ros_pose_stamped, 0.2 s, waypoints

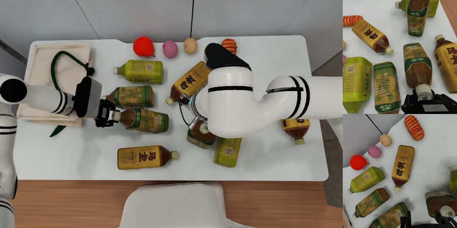R 324 -38 257, 21 11 -97, -56 -80 -21, 53. L 335 208 147, 4 -43 -90, -99 11 -10, 30. Camera 155 -6 848, 25 4 -97, -1 -100 -4
right_pose: {position: {x: 0.3243, y: -0.0383, z: 0.2573}, orientation: {x: -0.946, y: 0.302, z: -0.083, w: 0.084}}
right_gripper: {position: 0.0529}
left_pose: {position: {x: 0.3350, y: 0.2080, z: 0.1471}, orientation: {x: 0.642, y: -0.734, z: 0.180, w: 0.127}}
left_gripper: {position: 0.0301}

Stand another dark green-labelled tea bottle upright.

right_pose: {position: {x: 0.3530, y: -0.0182, z: 0.2694}, orientation: {x: -0.911, y: 0.380, z: -0.079, w: 0.138}}
right_gripper: {position: 0.0534}
left_pose: {position: {x: 0.3403, y: 0.2000, z: 0.1786}, orientation: {x: 0.631, y: -0.755, z: 0.143, w: 0.107}}
left_gripper: {position: 0.0000}
